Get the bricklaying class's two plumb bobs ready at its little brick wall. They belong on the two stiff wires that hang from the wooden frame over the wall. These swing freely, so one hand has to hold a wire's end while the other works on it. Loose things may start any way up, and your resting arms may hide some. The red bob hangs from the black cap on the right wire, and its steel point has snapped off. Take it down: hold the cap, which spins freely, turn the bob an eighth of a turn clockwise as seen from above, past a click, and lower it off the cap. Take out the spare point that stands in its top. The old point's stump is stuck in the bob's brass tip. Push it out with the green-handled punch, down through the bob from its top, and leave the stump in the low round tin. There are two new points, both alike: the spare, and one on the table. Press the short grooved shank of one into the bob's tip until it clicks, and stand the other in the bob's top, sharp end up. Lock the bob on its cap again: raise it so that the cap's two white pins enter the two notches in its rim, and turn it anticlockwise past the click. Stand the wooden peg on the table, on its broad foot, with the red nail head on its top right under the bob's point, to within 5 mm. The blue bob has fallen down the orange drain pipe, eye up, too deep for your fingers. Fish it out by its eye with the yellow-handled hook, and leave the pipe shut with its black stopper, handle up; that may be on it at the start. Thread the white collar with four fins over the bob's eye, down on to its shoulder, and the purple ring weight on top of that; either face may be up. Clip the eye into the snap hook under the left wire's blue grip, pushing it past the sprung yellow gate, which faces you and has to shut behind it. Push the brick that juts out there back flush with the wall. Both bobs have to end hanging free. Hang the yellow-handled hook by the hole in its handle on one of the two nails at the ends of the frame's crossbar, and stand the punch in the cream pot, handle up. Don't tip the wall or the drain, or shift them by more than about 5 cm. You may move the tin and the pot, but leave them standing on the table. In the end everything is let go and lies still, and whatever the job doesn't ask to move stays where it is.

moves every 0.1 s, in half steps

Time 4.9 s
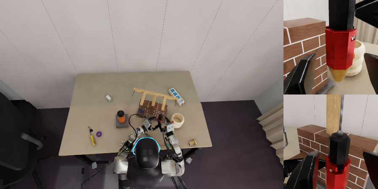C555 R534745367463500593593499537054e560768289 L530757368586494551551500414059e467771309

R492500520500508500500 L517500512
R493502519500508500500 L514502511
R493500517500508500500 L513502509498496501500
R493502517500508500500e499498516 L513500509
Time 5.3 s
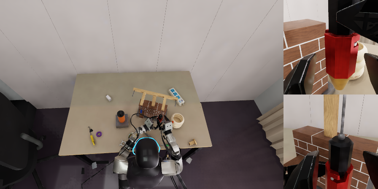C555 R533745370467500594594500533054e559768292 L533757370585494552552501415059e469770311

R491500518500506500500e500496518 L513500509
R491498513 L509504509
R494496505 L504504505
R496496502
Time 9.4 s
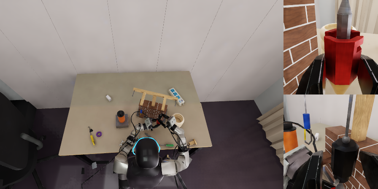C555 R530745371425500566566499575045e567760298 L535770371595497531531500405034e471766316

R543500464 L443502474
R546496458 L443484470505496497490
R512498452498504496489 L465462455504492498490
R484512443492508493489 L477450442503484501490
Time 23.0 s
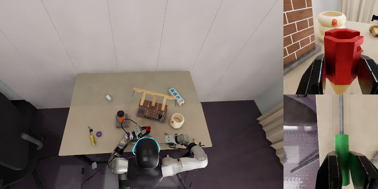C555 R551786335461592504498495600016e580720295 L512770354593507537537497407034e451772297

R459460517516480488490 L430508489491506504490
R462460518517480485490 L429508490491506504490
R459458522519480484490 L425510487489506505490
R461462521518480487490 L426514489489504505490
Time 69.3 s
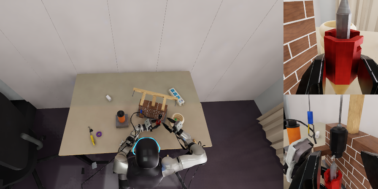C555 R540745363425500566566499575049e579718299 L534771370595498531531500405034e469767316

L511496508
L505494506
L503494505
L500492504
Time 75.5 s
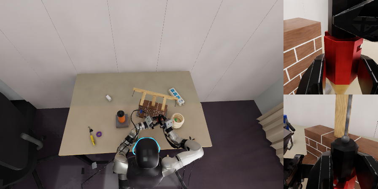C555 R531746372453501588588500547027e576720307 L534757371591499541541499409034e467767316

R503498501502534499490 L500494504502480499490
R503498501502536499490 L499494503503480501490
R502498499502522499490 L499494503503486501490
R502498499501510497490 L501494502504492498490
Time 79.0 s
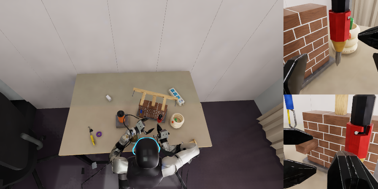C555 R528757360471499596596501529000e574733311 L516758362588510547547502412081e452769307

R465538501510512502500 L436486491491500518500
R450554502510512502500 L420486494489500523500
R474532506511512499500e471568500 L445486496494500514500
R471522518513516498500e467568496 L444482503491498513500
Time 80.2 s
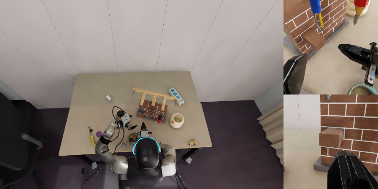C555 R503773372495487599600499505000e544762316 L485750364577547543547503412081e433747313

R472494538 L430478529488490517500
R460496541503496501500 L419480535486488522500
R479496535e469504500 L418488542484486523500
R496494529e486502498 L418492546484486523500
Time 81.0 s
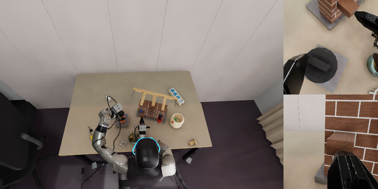C555 R500773383494487599600498506000e537762317 L463747376557573538555501416081e433728319

R501490521 L452514530489488514500
R503490525 L469506513496492506500
R504490531 L483496506
R505490533 L489490505
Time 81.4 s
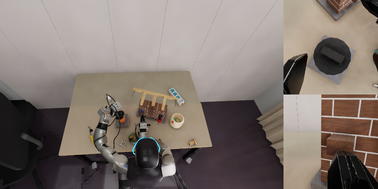C555 R501773387494487599600498506000e535761318 L459750378553577536557499418081e435727321

R501490521 L489490505504496498500
R501490520 L489490505
R500490518 L491490504
R501490520 L495490504
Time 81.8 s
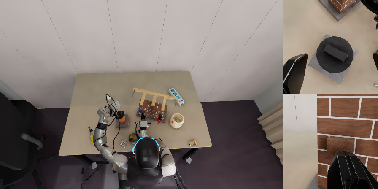C555 R502773390494487599600498506000e533760318 L458749379553577537558500418081e435726321

R500490518 L496494502
R501490520 L498496501
R500490518
R500490513
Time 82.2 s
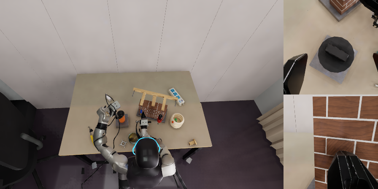C555 R502773393494487599600499506000e531760319 L458749379553576538558500419081e435726321

R497490508
R493490503 Le498490496
R495490503 Le498490496
R494490501 L502504499
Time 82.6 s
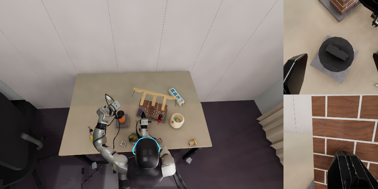C555 R502773394494487599600499506000e530760319 L458748379553576538558501418081e435725320

R494490501 L502506499
R494490501
R494492501
R496496500
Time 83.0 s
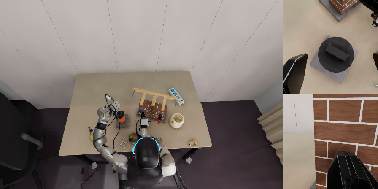C555 R502772394494486599600499506000e530759319 L458749379553576538558500418081e435725320

hold
hold
hold
hold
R492498470 L502510504500504500500
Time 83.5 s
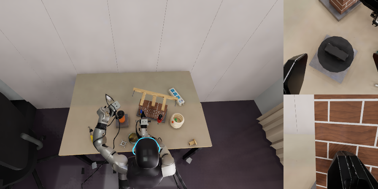C555 R502772393494486599600499506000e531759319 L458749379553576537558500418081e435725320

R486498443 L503522505500508500500
R470498419499494498500 L504532509500512500500
R469500440500492500500 L504524505500508500500
R473486444497484499540 L504528505501510502500
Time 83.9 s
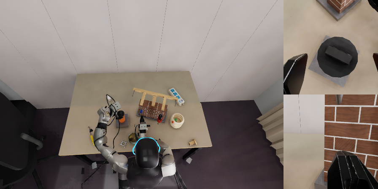C555 R499771383492486599600498508005e538761318 L459753380555576535554500416081e436727321

R475476439495476498540 L505534506501514502500
R474476437492474497540 L506534508501514502500
R468474433491470500524 L504526505500508500500
R470468432490466498510 L501518502
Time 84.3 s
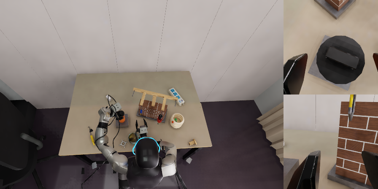C555 R496767373476490597597497524052e547759318 L459758381557576532549500413081e437729322

R476472445491472500500 L503512501
R482484467495484503500e516502492 L503506501500502500460
R492494488e504510489 L503504501500502500460
R502494499 L503504501500500500460
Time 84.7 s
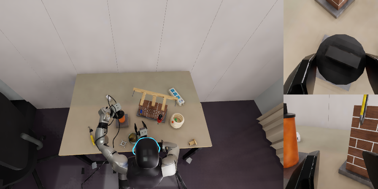C555 R493765368467494594594497533053e551757318 L459758381557576532548500413056e437730322

R501490502 L503504501500500500460
R503494501 L503504501500500500460
R503496501 L502504499500500500460
R492482475497488499500 L499476498502504504490
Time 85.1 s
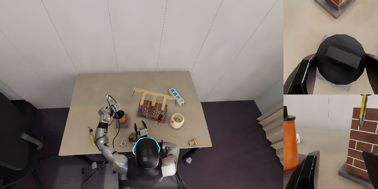C555 R493764368467493594594498533053e551758318 L460758381557576532548501413056e437730322

R482470449495474498500 L496450500503506507490
R480472450492474497500 L496448500503506507490
R477478447490474498500 L487470500506508513490
R479480452492476497500 L479490499507510519490
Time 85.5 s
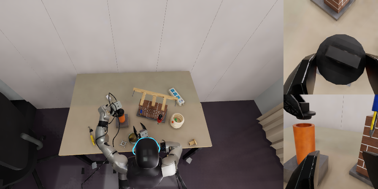C555 R490758359453496588588498547053e556754319 L459752381554578532544506410056e438726323

R482480453492476497500 L480492501510512520490
R484486463492480497500 L485492501508510516490
R491494478495488498500 L480490501512514521490
R497502490e504504494 L474488501516518528490e493478490
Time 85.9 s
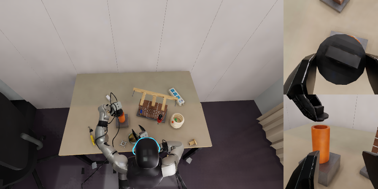C555 R488755354444499583583499556053e558751319 L457751381548582532537514408056e438725323

R501504497 L472488502517520530490e493476490
L479492501515520526490
L483496502512518521490
L481490502513516523490
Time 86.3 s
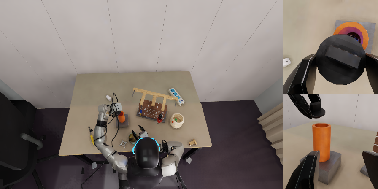C555 R488756353443500582582499557053e558752319 L453750382538586534521527406056e436722322

L479488503513516523490
L479488503513514523490
L486492502510508515490
L492492502506504508490
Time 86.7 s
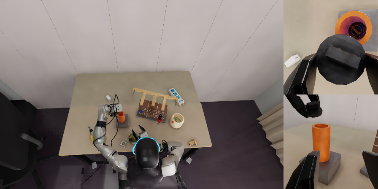C555 R488756353443499582582499557053e558752319 L451750382531588536511534407056e436721321

L496492502
L496494500
L496492500
L496492500
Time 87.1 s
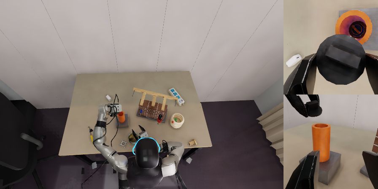C555 R488756353443500582582499557053e558752319 L451749382531588536510535407056e436721321

L496494502
hold
hold
hold
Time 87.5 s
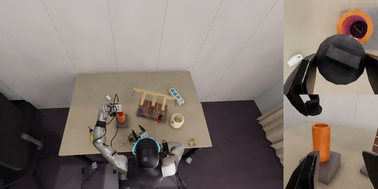C555 R488756353443500582582499557053e558752319 L450749382531588537510536407056e435721320

hold
L484512494499484494490
L467524491501470488490
L462530490502460486490
L471526492504460485490
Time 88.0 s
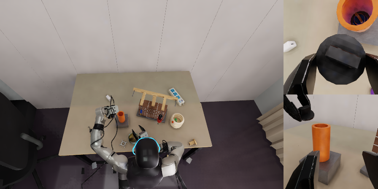C555 R488756353443500582582499557053e558752319 L444753380527587542528535411056e432723316

L474526492506460484490
L476526492505458482490
L480524490506458484490
L482524491506458484490
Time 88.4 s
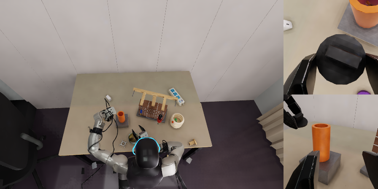C555 R488756353443500582582499557053e558752319 L439758378523584549550533420056e428725312

L484526490506458484490
L487526491506458484490
L488524488506458484490
L489524490506458486490
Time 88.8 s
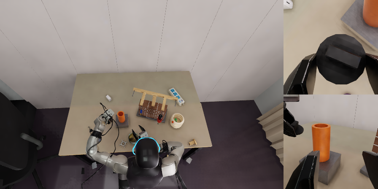C555 R488756353443500582582499557053e558752319 L436765376516581556571530436056e426727308

L490524489506458486490
L490524489506458486490
L495524489506458484490
L497524490507458483490
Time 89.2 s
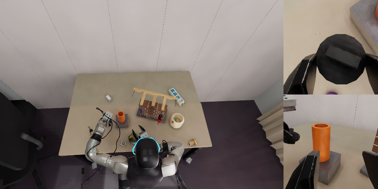C555 R488756353443500582582499557053e558752319 L433771373506579561587526458056e425731304

L499524489507458483490
L497524488506458484490
L498524487506458484490e503548488
L497526488506458484490e505552487
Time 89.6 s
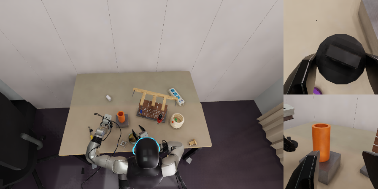C555 R488756353443500582582499557053e558752319 L433778370496578563598517486056e425738302

L496524487507458483490
L489522487508458485490
L494526487508458485490
L494526487507458483490
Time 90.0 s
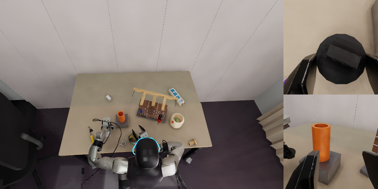C555 R488756353443500582582499557053e558752319 L432785367486577563599508512056e426747299

L494528487506462486490
L491528491506470488490
L494524492505476491490
L493514495502486495490
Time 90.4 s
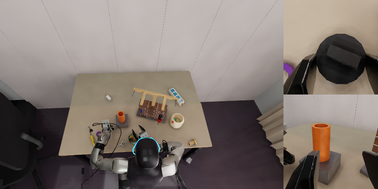C555 R488756353443500582582499557053e558752319 L431790366481576562596500528056e428752297

L494514496501492497490
L496516495e509518496
L498520496e510520493
L497520495
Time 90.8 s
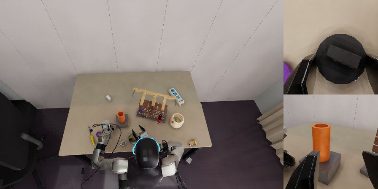C555 R488756353443500582582499557053e558752319 L431792366481576562595499531056e430755297

L493516495
L497518495
L500514496
L502512495
